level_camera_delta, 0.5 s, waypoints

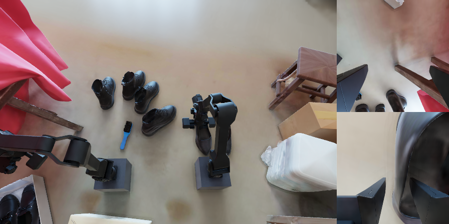R 178 1038 427, -1 100 -8, 100 2 4, 33. L -562 759 209, -18 97 19, -84 -25 48, 86. Camera 1085, 1 89 46, 100 -1 0

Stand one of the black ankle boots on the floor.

R550409495499480502553 L500500500500500500500
